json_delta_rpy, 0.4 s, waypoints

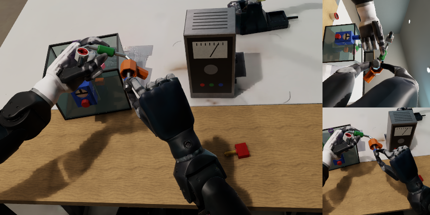R 415 22 263, 54 84 -1, 8 -4 100, 15, tips -19 79 180, -21 122 188, -26 87 129, -44 91 126, -64 96 121. L 487 85 284, 12 -94 31, 99 15 7, 17, tips 10 99 157, 9 149 162, 19 114 109, 37 109 105, 54 114 103. Camera 12 -189 710, 60 23 -76, 19 -97 -14

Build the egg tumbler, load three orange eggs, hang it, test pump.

{"right": {"position": {"x": -1.7, "y": -1.1, "z": -1.5}, "rotation": {"roll": 0.0, "pitch": 0.2, "yaw": -0.1}, "grip": 0.00, "thumb": {"thumb_x": 0.0, "thumb_y": -0.1, "thumb_z": 0.0}}, "left": {"position": {"x": 0.6, "y": 0.3, "z": -1.2}, "rotation": {"roll": 0.1, "pitch": 0.2, "yaw": 0.1}, "grip": 0.00, "thumb": {"thumb_x": 0.0, "thumb_y": -0.1, "thumb_z": 0.0}, "index": {"index_x": 0.0, "index_y": -0.2, "index_z": -0.1}, "ring": {"ring_x": 0.0, "ring_y": 0.0, "ring_z": -0.1}}}
